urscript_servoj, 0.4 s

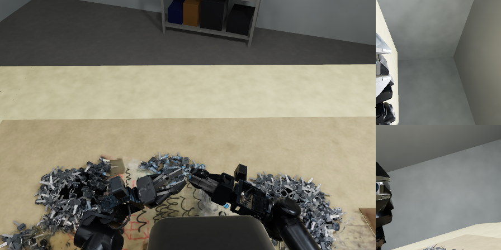R joints -16 -21 23 -73 -131 60 6, 447 -8 215, 33 91 25, -19 32 -93, 17. L joints -3 22 -21 -93 32 -18 -52, 426 34 239, 29 -91 30, -94 -33 -8, 29. Camera -10 26 967, 66 -2 -75, -2 -100 1
servoj([-0.2843, -0.3668, 0.3932, -1.2731, -2.2871, 1.0509, 0.0963]) # right
rq_move(214) # right
servoj([-0.0466, 0.3915, -0.3722, -1.6317, 0.5591, -0.3069, -0.9155]) # left
rq_move(184) # left

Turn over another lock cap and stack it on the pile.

servoj([-0.2728, -0.3644, 0.3901, -1.2865, -2.3031, 1.0413, 0.0850]) # right
rq_move(228) # right
servoj([-0.0467, 0.3914, -0.3722, -1.6316, 0.5591, -0.3069, -0.9147]) # left
